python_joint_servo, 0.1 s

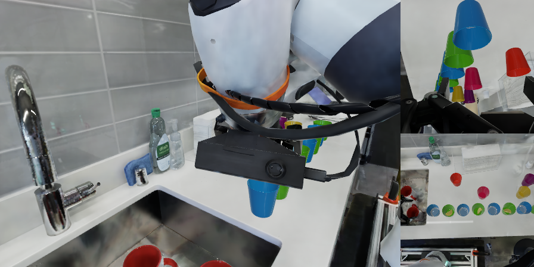R joints 13 -25 34 -162 -31 118 135, 290 84 194, 23 -66 -71, 95 30 4, 88. Camera 103 470 375, 63 -71 -31, -75 -66 -4
arm.servo_j([0.225, -0.440, 0.592, -2.829, -0.540, 2.054, 2.354])
arm.gripper.move(0.088)

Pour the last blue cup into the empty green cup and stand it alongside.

arm.servo_j([0.228, -0.415, 0.601, -2.798, -0.510, 2.001, 2.347])
